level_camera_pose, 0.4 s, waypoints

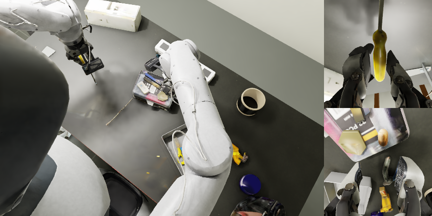R 49 875 397, -2 100 4, 76 -1 65, 52. L -296 841 508, 0 100 0, -85 0 -52, 18. Camera 961, 0 94 35, 100 0 0
R512719349498600504576499565052 L426710377500600500415500448018

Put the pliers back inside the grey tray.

R528725340500600502583499556058 L426710377500600500415500448000
